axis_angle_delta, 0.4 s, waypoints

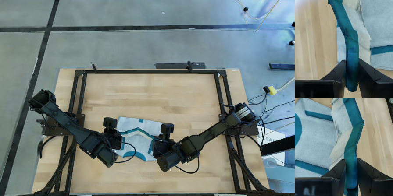R -112 -14 168, 49 56 -67, 85 -11 52, 12. L -88 182 161, 46 -37 -81, -83 14 -54, 12. Camera -298 38 1049, 41 -1 -91, -1 -100 1

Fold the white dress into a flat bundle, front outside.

right position: -2.0 0.1 -1.8; rotation: -0.03 -0.98 -0.19 1.6; gripper: 0.0
left position: -2.0 0.1 -1.7; rotation: -0.31 -0.94 -0.14 3.0; gripper: 0.0
